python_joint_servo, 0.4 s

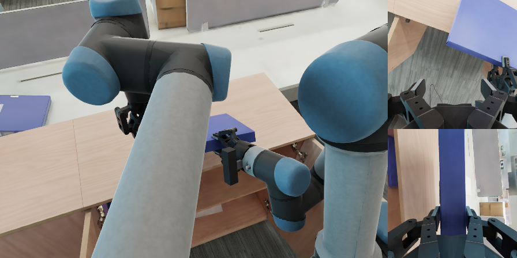R joints -167 -67 156 -240 -88 -79, 391 -11 590, 84 24 -49, 52 -7 85, 36. L joints -209 -108 110 -90 -98 -46, 361 169 772, -8 -10 -99, 31 -95 8, 85. Camera -65 233 1263, 61 -22 -76, -35 -94 0
right.servo_j([-2.915, -1.173, 2.729, -4.182, -1.531, -1.386])
right.gripper.move(0.036)
left.servo_j([-3.640, -1.887, 1.912, -1.577, -1.702, -0.811])
left.gripper.move(0.085)

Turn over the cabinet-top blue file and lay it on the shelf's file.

right.servo_j([-2.981, -1.484, 2.720, -3.748, -1.424, -1.392])
right.gripper.move(0.000)
left.servo_j([-3.654, -1.878, 1.901, -1.589, -1.722, -0.999])
